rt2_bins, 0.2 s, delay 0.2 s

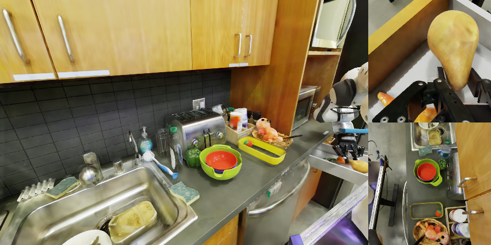R 217 -542 78, -49 41 -77, 65 76 -2, 35. Camera -16 584 630, 85 -39 -35, -44 -90 -6

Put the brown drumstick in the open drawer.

0 128 128 127 128 128 128 255
